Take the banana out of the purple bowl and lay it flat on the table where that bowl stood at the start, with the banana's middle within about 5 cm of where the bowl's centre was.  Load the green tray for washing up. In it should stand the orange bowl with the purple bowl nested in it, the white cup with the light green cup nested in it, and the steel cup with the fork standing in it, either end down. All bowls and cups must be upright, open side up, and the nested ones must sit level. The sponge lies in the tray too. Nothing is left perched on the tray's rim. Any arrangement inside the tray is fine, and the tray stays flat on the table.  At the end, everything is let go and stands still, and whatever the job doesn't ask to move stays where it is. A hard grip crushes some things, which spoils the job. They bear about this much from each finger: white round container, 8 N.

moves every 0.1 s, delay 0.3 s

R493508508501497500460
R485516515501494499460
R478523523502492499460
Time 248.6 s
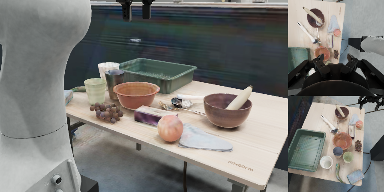C521 R495515426501600501448502414085e433432324

R473530527502490499460
R471533528502490500467
R472534527502490500476
R472534527502491501484
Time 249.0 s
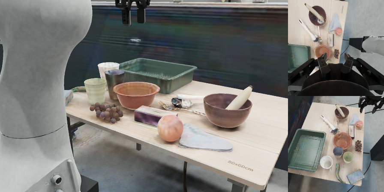C521 R492518430502600503453503412061e434431325

R473533527502491501493
R473533527502490501500
R473533527502490500500
R472533527502490500500
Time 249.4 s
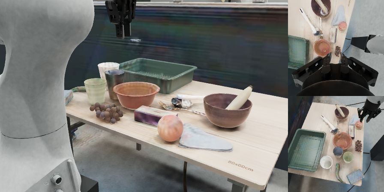C521 R484526438503600505461506408032e437429329

R472533527502490501500
R472533527502490501500
R472534527502490501500
R472534527502490501500
